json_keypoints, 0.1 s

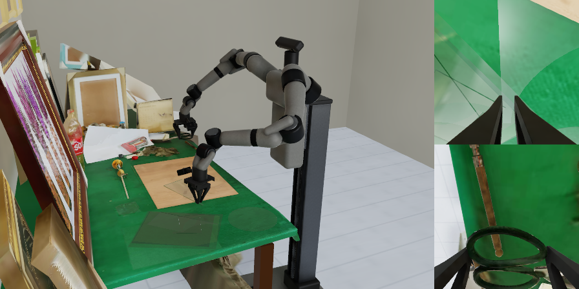R 316 -505 58, -5 -8 -100, 100 5 -5, 70. L 470 222 55, 4 0 -100, -91 -42 -4, 12. Camera 901 1644 821, -31 -89 -34, -94 33 0
{"right": {"points": [322.0, -496.2, 177.7, 271.0, -507.9, 60.7, 361.0, -503.0, 55.8]}, "left": {"points": [464.4, 222.4, 175.1, 455.4, 215.9, 54.6, 484.1, 229.1, 55.9]}}

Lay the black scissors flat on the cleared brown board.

{"right": {"points": [338.7, -429.5, 191.1, 299.3, -441.3, 72.1, 374.9, -436.6, 70.7]}, "left": {"points": [468.7, 289.7, 180.4, 470.1, 285.3, 60.1, 486.6, 296.7, 61.5]}}
